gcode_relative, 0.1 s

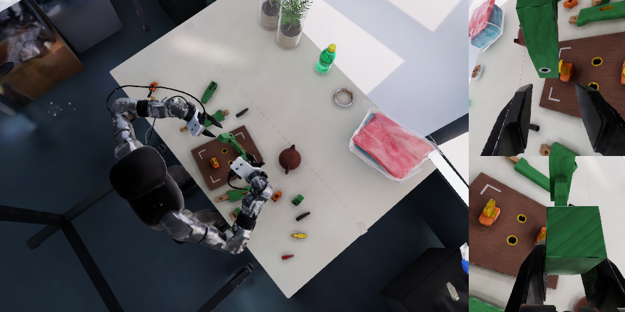R 307 -71 159, 24 81 -54, 89 5 46, 26. L 285 68 159, 42 -76 -49, -82 -10 -56, 40. Camera 107 -282 1257, 15 21 -97, 79 -61 -1

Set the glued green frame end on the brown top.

T1 G91 G1 X10.3 Y-2.3 Z-8.3 A0.3 B4.9 C-2.7 S0.0
T2 G91 G1 X0.0 Y0.0 Z0.0 A0.0 B0.0 C0.0 S41.2
